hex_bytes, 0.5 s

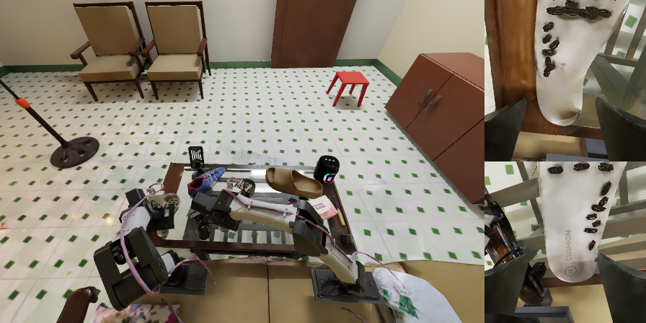R -93 747 310, -3 90 44, 94 18 -29, 87. L -356 788 300, -4 93 36, 99 -1 12, 87. Camera 899, -1 76 65, 100 1 0

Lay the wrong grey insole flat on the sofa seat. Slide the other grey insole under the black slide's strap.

7F58088158078057F90007FB806801800800800000
